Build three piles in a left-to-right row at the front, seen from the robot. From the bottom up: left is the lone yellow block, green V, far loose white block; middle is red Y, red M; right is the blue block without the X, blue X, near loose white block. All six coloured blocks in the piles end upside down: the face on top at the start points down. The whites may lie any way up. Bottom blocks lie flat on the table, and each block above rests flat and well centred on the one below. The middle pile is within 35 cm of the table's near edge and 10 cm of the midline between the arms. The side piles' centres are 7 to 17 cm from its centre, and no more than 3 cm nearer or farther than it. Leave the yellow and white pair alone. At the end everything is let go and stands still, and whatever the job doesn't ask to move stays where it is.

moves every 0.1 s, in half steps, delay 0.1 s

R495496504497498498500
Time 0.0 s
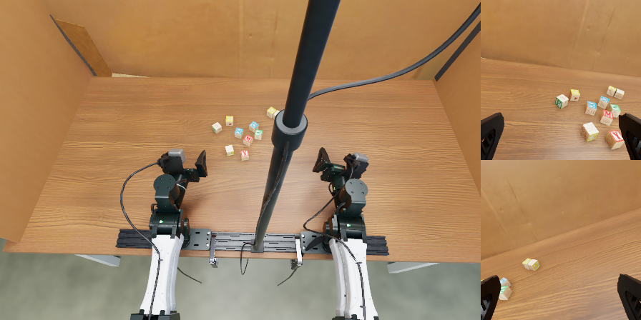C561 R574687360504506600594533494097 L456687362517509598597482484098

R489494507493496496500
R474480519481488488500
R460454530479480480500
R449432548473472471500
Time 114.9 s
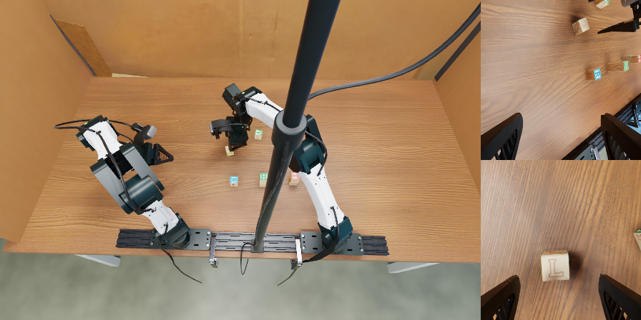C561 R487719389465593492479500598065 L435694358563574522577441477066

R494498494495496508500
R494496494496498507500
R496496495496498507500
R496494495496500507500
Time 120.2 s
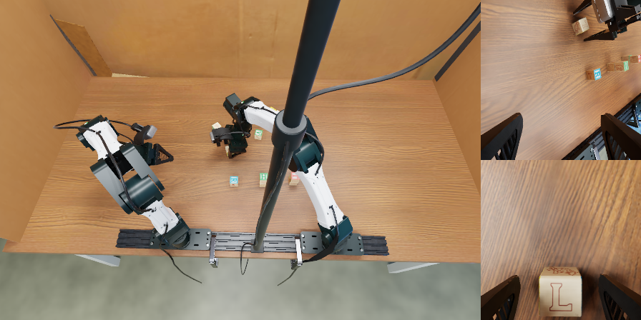C561 R485729387462592488474502596065 L435694358563574522577441477066

hold
R502504501
R500504500
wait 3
R500502500500498500460
R500502500500498500460
R500500500500500500460
R500500500500500500471
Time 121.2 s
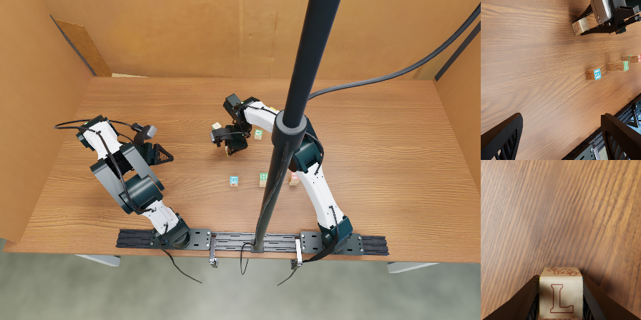C561 R485729387462592488473502596030 L435694358563574522577441477066

R500500500500500500472
R502500501500500500472
R500484500 L512502507501500503500
R500468500499500502490 L524504515501500506500
R499424502497500508490 L555508529503498511500
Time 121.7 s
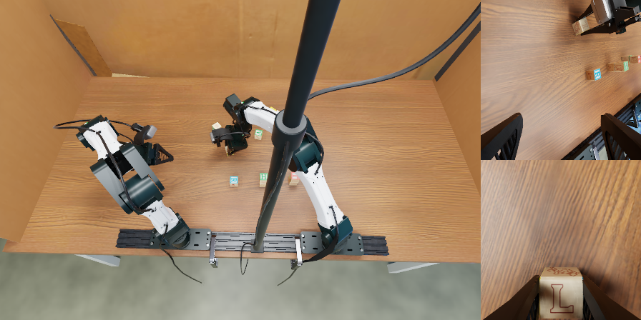C561 R485729386463592486473503596030 L435695359562575523578442478066

R496380507499500516490 L588510541503498514500
R514346508505504522490 L618512545499496516500
R537326497509506524490 L627518549497490517500
R577338475512510519490 L634526550493484519500
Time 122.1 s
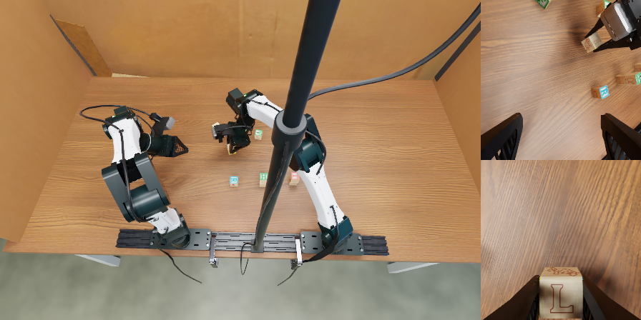C561 R489717385459590482475509596030 L452696371554579528583456466066

R608368452513512513490 L631532551489478521500
R630414435508514505490 L627536553489476526500
R636442436509514501490 L621540559491474530500
R638454437508514498490 L615540572496474533500
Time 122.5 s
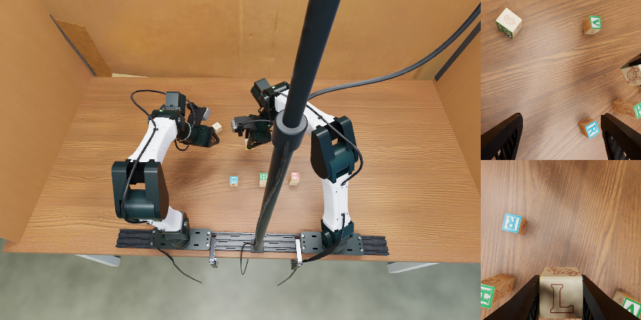C561 R510703375456589487484507598030 L477700380544585528587466465066

R638456437511514497490 L613524587507474535500
R638458437512514496490 L614518592513476536500
R642462435511512493490 L615518595514480537500
R640476434511510490490 L612526593516482536500
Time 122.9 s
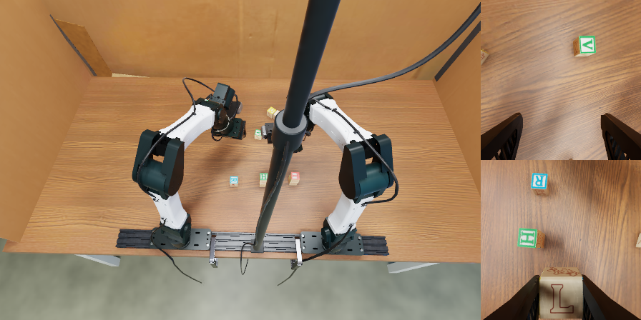C561 R534698364455589492496507600030 L500705394529591531593481468066

R636488434512510489490 L608534588517484534500
R591514448511504490490 L575546565516484527500
R548532464510500492490 L545552545513488520500
R513536480507496493490 L515542526510488514500
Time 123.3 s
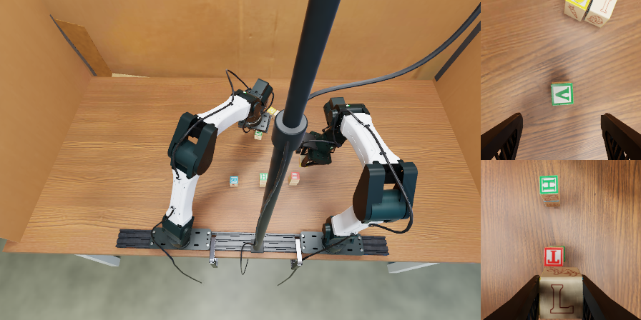C561 R550700356457590497503505600030 L515714404515593534595496471066

R502528489506496494490 L507528519510492506500
R502508497508498495490 L507510511510494504500
R503498495506498494490 L505508503507496504500
R502492497506498494490 L504510498503498507500
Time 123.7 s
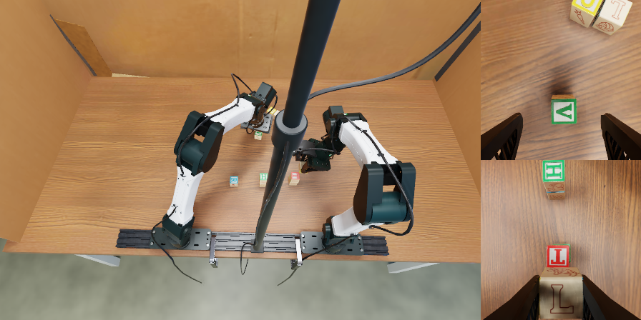C561 R550705355457590497502505600030 L515717407513592538596498473066

R502490497506498494490 L505510496503498507500
R502490497506498494490 L505510496
R504490498506500494490 L505510496
R504490498506500494490 L505510496
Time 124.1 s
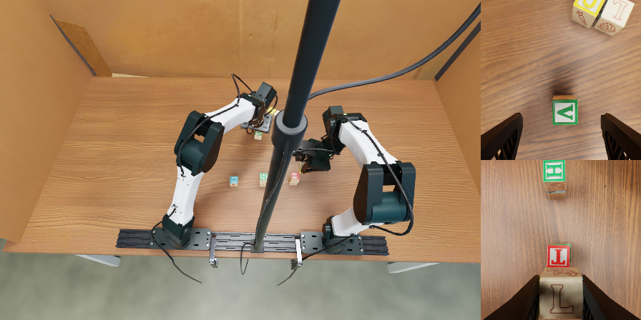C561 R550705355457590496502505600030 L515717407512592538596498474066

R504490498506500494490 L505510496
R504490498506500494490 L505510496
R504490498506500494490 L505510496
R502492497505500496490 L505508496
R501496498 L501506498
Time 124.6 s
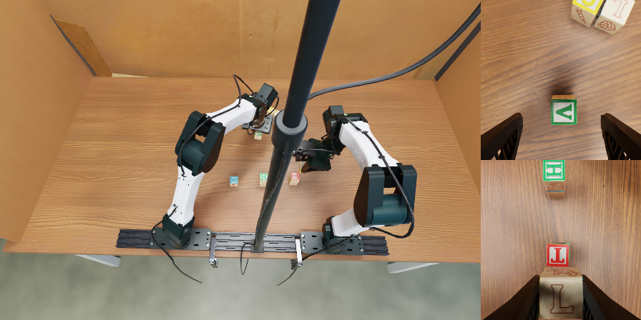C561 R550704354459591499501502600030 L516718406510592539596500474066

hold
hold
hold
hold
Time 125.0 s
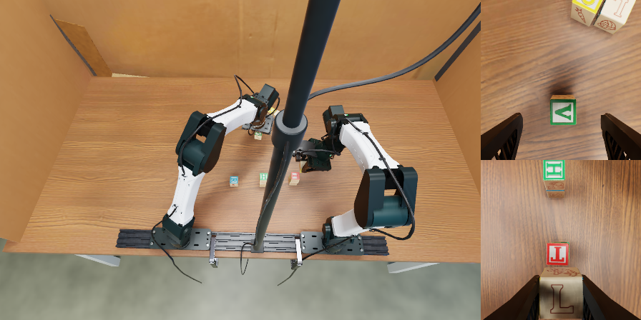C561 R551704354459591499501502600030 L516717407510591539597501474066

hold
L499504497
L499504497
R497510498499500497490 L499514497
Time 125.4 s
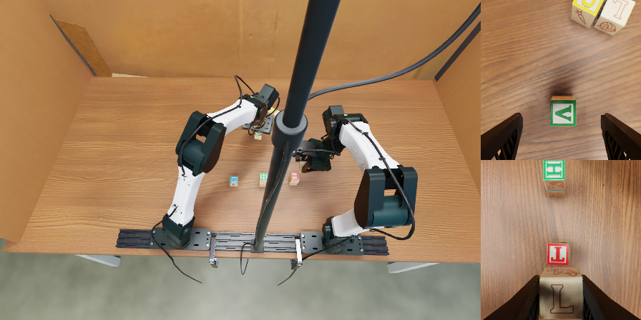C561 R551704354459591499502502600030 L516717407510591540597501474066

R494520494500502496490 L502526497
R490530494500504496490 L501540494
R489532495499504494490 L500546493
R488530497498504496490 L497542493
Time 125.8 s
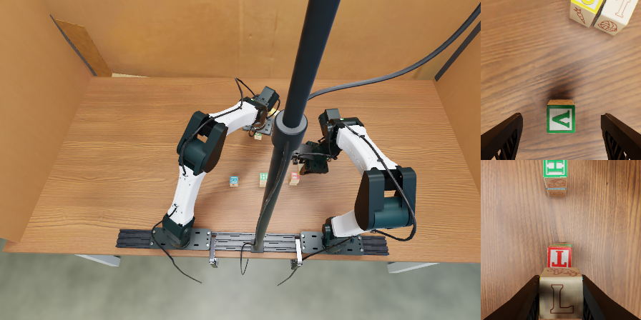C561 R549708353461592500502501600030 L516722407510591540597500474066

R490526496 L496534495
R493524496 L498526496
R494518499 L498520496
R496516500 L498520496
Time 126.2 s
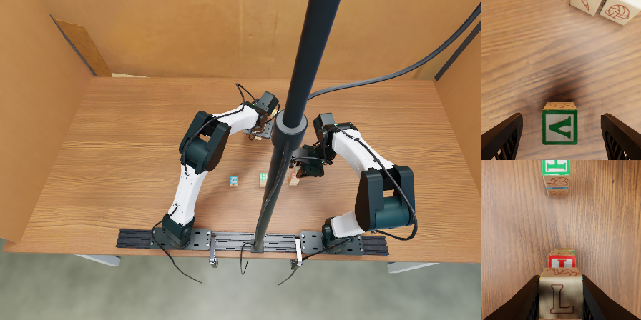C561 R547711353462593500503501600030 L516726407510591540597501474066

R494518501 L499522494
R493520500 L496524495
R494520499 L497522493
R497516498 L496514495
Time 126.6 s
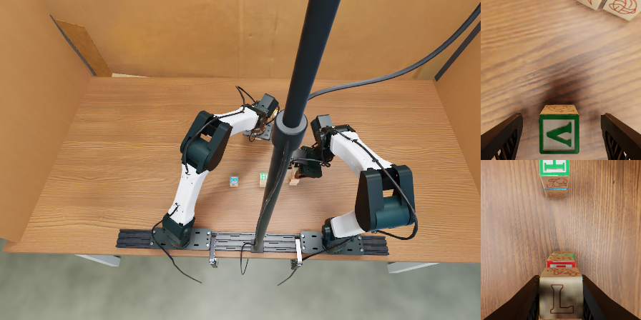C561 R546713353462592501503500600030 L516729407510591540597501474066

R498512499 L498508496
R500510500 L498506496
R500510500 L498504496
R502510501 L498506496
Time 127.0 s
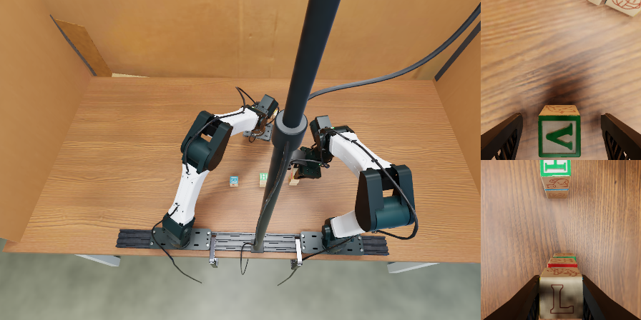C561 R546713353462593501503500600030 L516729407510591540597501474066

R502510501 L498506496
R502510501 L498504496
R502510501 L498504496
R502510501 L498504496
R502506501 L498504496
R502502501 L498504496
R501500503 L498504496
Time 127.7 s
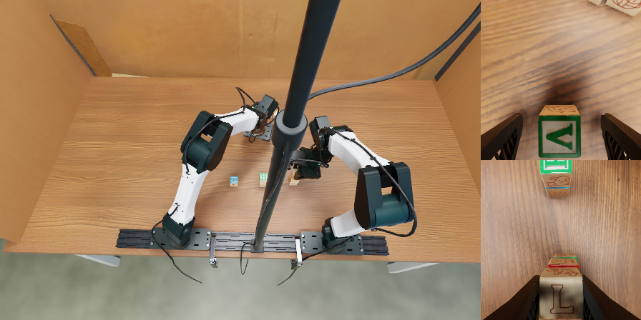C561 R546714353462593499503502600030 L516730407510591540597501474066

L499504497
L499504497
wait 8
R499502502
R499504502
R499504502501500498532 L500500500500498500460
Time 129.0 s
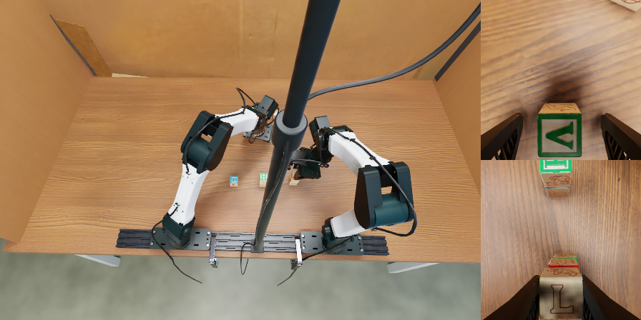C561 R546715353462593499503502600030 L516730406510591539597501474066

R500504500501500498532 L500500500500498500460
R501504498499500497525 L500500500500500500460
L499498502500500500471
L499498502500500500472
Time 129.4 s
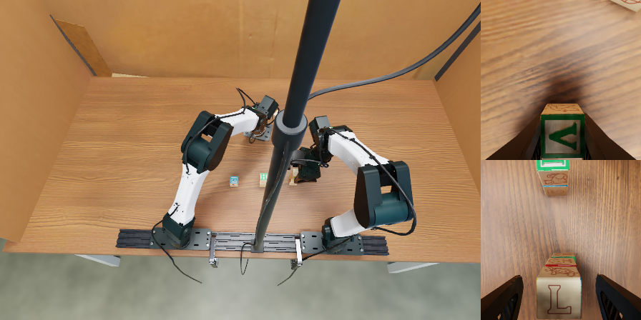C561 R546715353463593500503502600060 L516730406509591539597501475029

L499500502500500500473
L499498502500500500473
R498482496 L499484502
R499464497 L500468500
R498418503 L499422502
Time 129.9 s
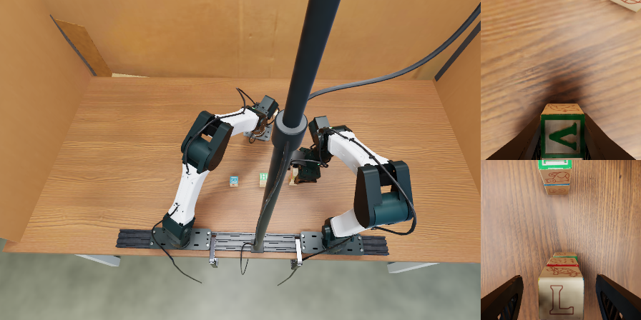C561 R546715351464593496503505600060 L516730406509592539597501475029

R497376517510502504500 L503376507502500497490
R477368552522512521500 L522350525508492472490
R461378577529520537500 L544328551519482446490
R446424582524528555500 L547354553516474425490
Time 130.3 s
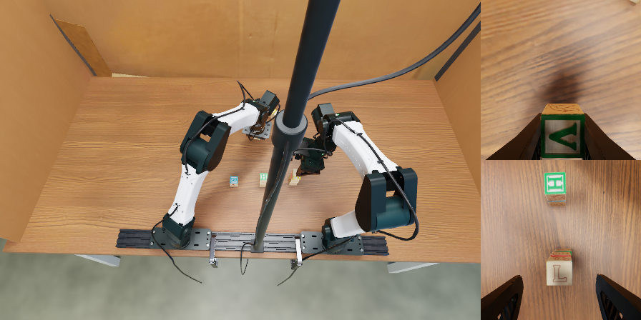C561 R544698357460591503506500600060 L517720405510593535597498477028

R439454587523532569500 L542392550510472416490
R440478566513528577500 L524432534499472415490
R443496535500522580500 L514462511489478415490
R447496514495514580500 L509462496486484413490
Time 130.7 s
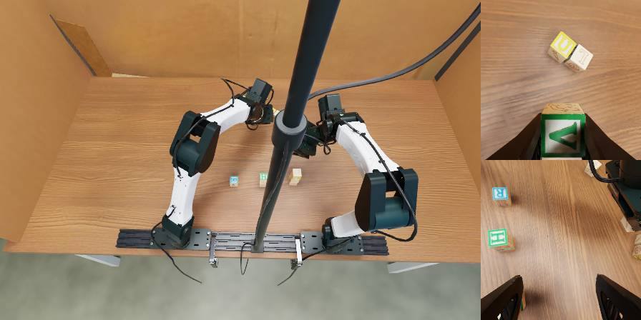C561 R536694374435570529524483596060 L523712414540579547591459490028

R452492501491508575500 L507448488485490411490
R460490485488502568500 L499428476485496411490
R466490479486498564500 L493420462485502411490
R473494471484496556500 L483414440484512412490
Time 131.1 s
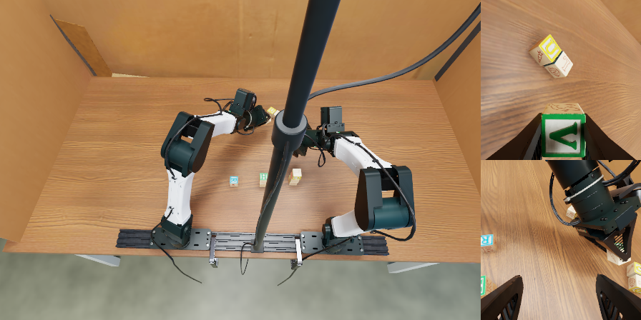C561 R529693378417542537533484593060 L522710413567555549565424497028

R478496467482494552500 L475414423482520416490
R483498463481492545500 L464416400479528424490
R484502462477490540500 L458416382481536429490
R486504463478490536500 L453422364481542439490
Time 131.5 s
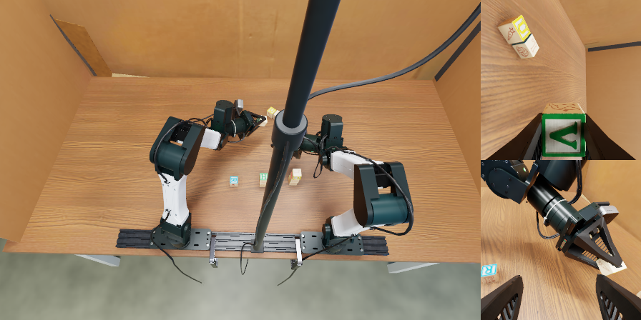C561 R526691376409520536534487593060 L517702401587524542528404497028

R486506463478490531500 L450428353482548449490
R486510463476490527500 L458442368486544463490
R480512464477490526500 L467452387488540474490
R476512471477490521500 L475464419491530485490
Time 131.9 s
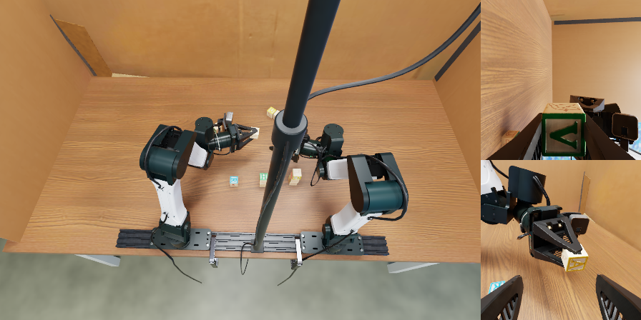C561 R524689373406505533532490594060 L510695381597505525505400500028

R475514475476490516500 L479468442495522490490
R473512486479494511500 L486468465503516492490
R471510494485496505500 L488470481505510496490
R480510497489500503500 L489474491507506497490
